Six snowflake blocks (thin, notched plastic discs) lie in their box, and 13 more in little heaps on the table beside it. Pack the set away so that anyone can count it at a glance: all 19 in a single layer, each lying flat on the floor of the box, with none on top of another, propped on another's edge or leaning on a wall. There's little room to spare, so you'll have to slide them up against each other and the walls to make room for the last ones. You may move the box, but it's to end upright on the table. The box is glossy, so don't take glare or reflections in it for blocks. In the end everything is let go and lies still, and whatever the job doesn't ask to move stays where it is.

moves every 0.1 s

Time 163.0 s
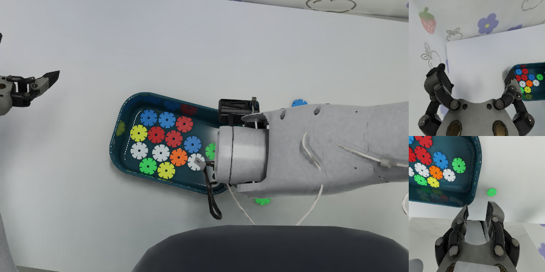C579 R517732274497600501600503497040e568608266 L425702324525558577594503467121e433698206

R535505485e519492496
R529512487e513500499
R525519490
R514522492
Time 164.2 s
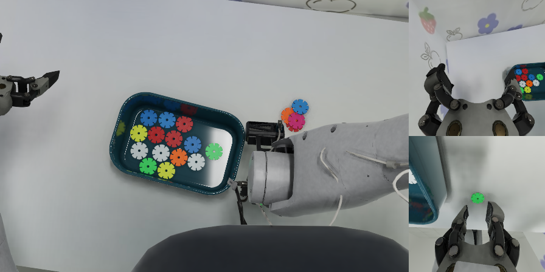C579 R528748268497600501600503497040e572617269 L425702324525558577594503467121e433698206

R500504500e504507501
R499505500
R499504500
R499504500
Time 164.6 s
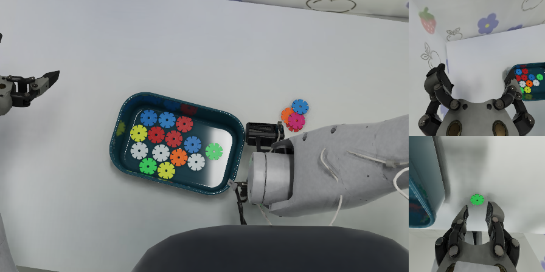C579 R528750268497600501600503496040e572620269 L425702324525558577594503467121e433698206

R499505500
R500504500
hold
hold
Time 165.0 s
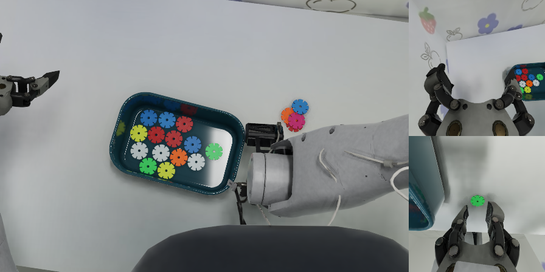C579 R528751268497600501600503496040e572621269 L425702324525558577594503467121e433698206

hold
R500505501
R500510501
R501512500
R500510499
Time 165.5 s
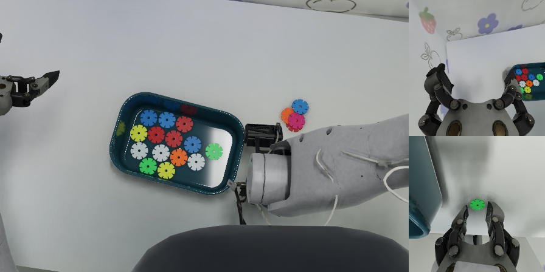C579 R528754269497600501600503496040e572623270 L425702324525558577594503467121e433698206

R500506500500500500481
R500502500500500500481
R501501500500500500488
R500501499500500500492
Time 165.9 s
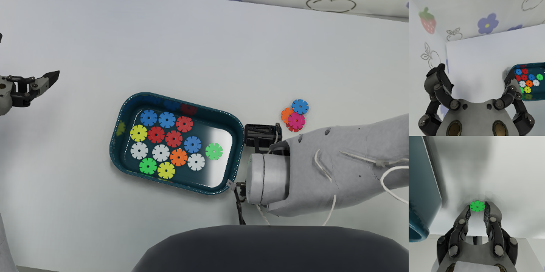C579 R528755269497600501600503496030e571624270 L425702324525558577594503467121e433698206

R500501499500500500492
R501501499500500500492
R501496499
R500491499
R500479500
R499471500
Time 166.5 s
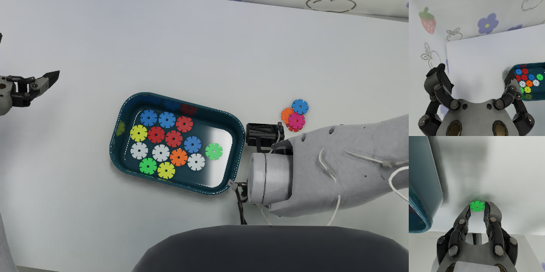C579 R529750268497600501600503496030e572621269 L425702324525558577594503467121e433698206

R498479500e510487497
R498492500e507498499
R498499499
hold
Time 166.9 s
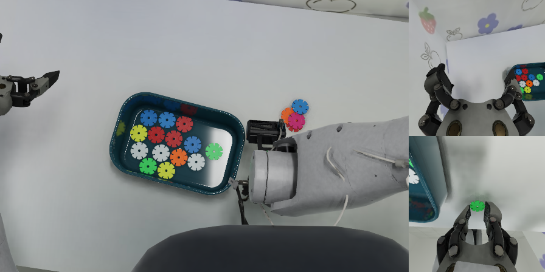C579 R528747269497600501600503496030e575617268 L425702324525558577594503467121e433698206

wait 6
R500494499
R500487499
R498473502499500500490
R495462503498499500490
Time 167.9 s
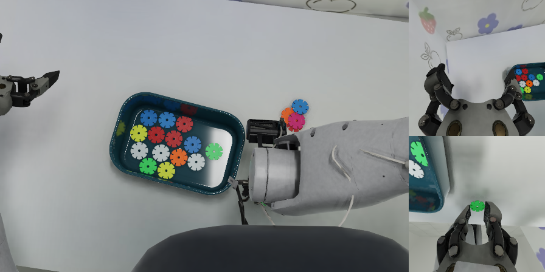C579 R528739268497600499600503497030e575613267 L425702324525558577594503467121e433698206

R483468509
R474478512500498500490
R468489513499498500490
R466495515
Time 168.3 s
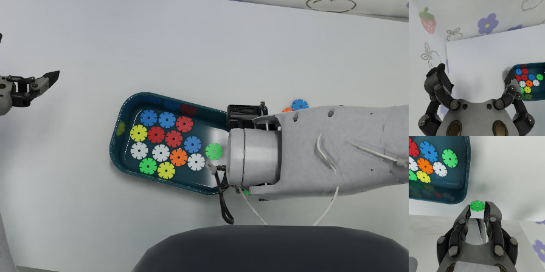C579 R518732272498600497600502499030e570608266 L425702324525558577594503467121e433698206

R465499514499499501490
R465500512e467503499
R466500513499498500490e465503498
R468500513
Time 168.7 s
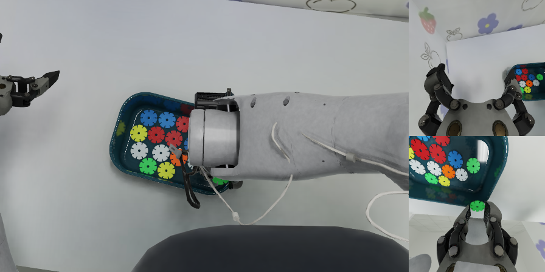C579 R505731277497600495600503500030e559611267 L425702324525558577594503467121e433698206

R467502514500499500490
R465504511499499501490
R468511508498498500490
R471517505
